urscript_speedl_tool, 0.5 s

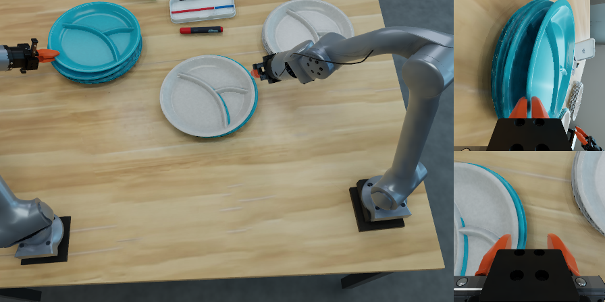R 74 903 636, -32 81 49, 92 13 37, 41. L -501 925 712, 66 57 49, 46 -82 33, 5. Camera 999, -2 91 41, 100 2 0

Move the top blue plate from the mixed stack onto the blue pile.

speedl(in_tool([-0.059, 0.021, -0.053, 0.46, -0.20, 0.56]), a=5) # right
rq_move(152) # right
speedl(in_tool([0.000, 0.003, -0.037, 0.44, 0.01, -0.01]), a=5) # left
rq_move(208) # left
